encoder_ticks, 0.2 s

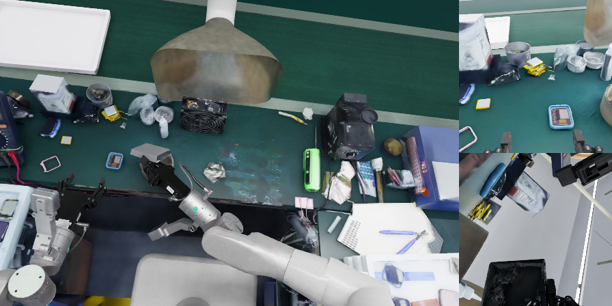R joints 27 18 -79 -82 -95 26 -10, 398 154 118, 60 80 8, -56 34 75, 2. L joints 48 22 -9 -122 -22 5 1, 348 297 69, 94 -7 -34, -7 -100 0, 70. Camera 148 15 847, 37 -8 -93, 6 -99 11
2358,2252,1146,1119,964,2345,1929,2,2597,2295,1943,663,1793,2100,2056,70

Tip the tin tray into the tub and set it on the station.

2352,2243,1141,1146,942,2370,1904,0,2597,2295,1943,663,1793,2100,2056,70
